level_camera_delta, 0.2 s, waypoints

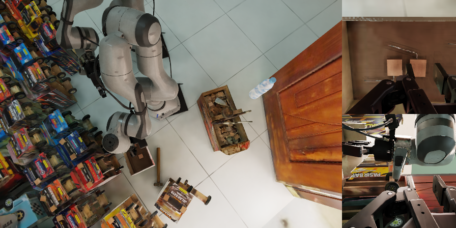R -326 911 299, 44 -5 -90, -3 -100 4, 29. L -204 1112 65, 9 100 3, 42 -1 -91, 30. Camera 1229, 1 98 21, 100 -1 0

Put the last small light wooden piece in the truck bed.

R500500500500500500501 L496448500500500500499
